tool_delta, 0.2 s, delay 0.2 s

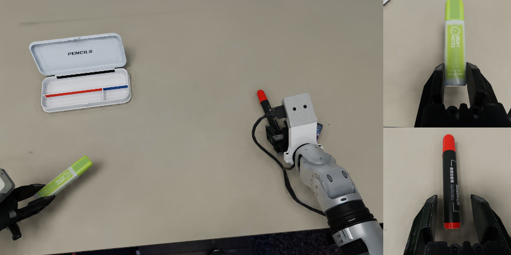R 188 648 320, -20 58 79, 97 0 25, 39. L -271 600 158, 60 57 56, 69 -2 -72, 24. Camera 665, 0 90 44, 100 0 0

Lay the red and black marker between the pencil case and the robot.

R497497506501500499461 L500500500500500500476
